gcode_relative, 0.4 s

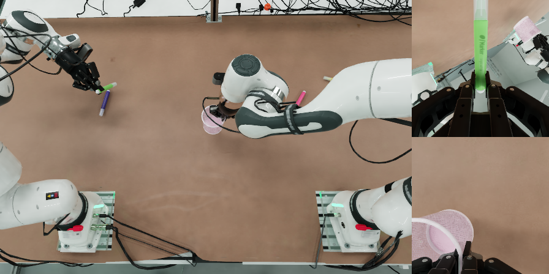R 329 -28 174, 4 11 -99, -3 -99 -11, 6. L 433 451 217, -60 -67 -43, 39 -72 58, 16. Camera -48 31 1044, 33 1 -95, 0 -100 -1

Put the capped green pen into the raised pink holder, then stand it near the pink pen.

T1 G91 G1 X20.2 Y-6.4 Z4.3 A-0.1 B0.0 C-0.2 S0.3
T2 G91 G1 X-13.5 Y-53.9 Z21.5 A-2.9 B7.9 C5.8 S0.3
